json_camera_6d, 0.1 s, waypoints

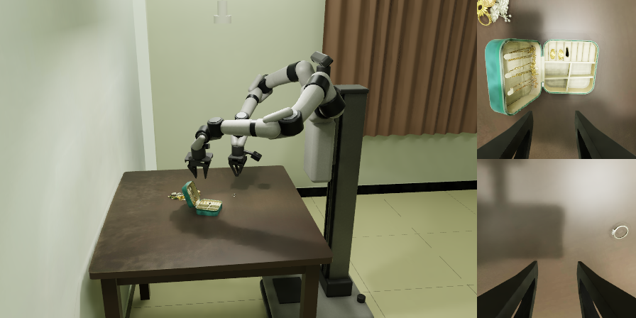R -2 63 2013, 0 93 36, -28 34 -90, 35. L -153 67 1757, 4 87 49, 99 4 -16, 37. Camera 831, 0 -94 -34
{"right": {"position": [-0.002, 0.063, 2.013], "rotation": [0.960, 0.097, -0.264, -0.281, 0.343, -0.896], "gripper": 0.035}, "left": {"position": [-0.153, 0.067, 1.757], "rotation": [0.163, -0.491, 0.856, 0.986, 0.045, -0.163], "gripper": 0.037}}

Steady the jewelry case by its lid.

{"right": {"position": [-0.015, 0.095, 1.972], "rotation": [0.986, -0.058, 0.157, 0.167, 0.342, -0.925], "gripper": 0.034}, "left": {"position": [-0.208, 0.070, 1.768], "rotation": [0.214, -0.516, 0.829, 0.974, 0.051, -0.219], "gripper": 0.037}}
